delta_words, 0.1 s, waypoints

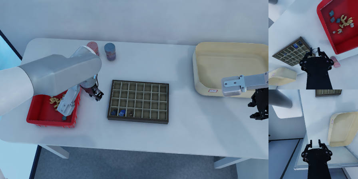R 353 593 231, 0 100 0, 7 0 100, 29. L -155 761 352, -1 100 5, -82 -4 57, 23. Camera 862, 0 89 45, 100 0 0

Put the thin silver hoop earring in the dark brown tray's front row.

R left 1 down 1 cw 1 open 1 L right 124 down 28 near 24 tipaway 0 close 5
